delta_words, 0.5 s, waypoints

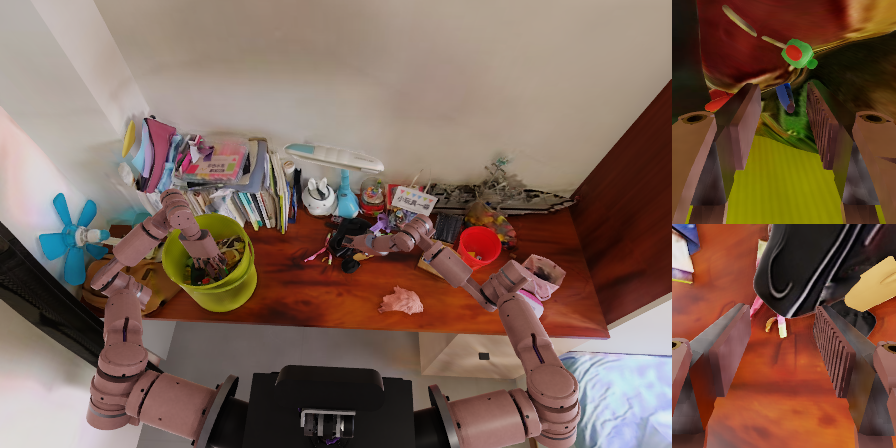R 45 1179 642, -41 82 40, 83 51 -21, 40. L -377 1127 521, 13 98 -18, 99 -14 -9, 29. Camera 1301, 0 85 53, 100 0 0

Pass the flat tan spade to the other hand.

R right 80 down 50 away 35 tipnear 22 cw 41 tipleft 5 open 1 L right 0 tipaway 0 open 1
